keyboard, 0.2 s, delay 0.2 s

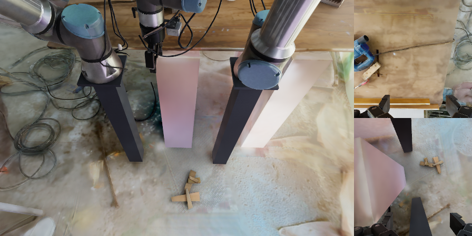R -76 561 605, 0 100 0, -19 0 -98, 88. L -339 201 1000, 1 89 45, -100 0 3, 88. Camera 607, 0 84 55, 100 0 0

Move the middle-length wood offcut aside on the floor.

R> d28 f16 s52 q4
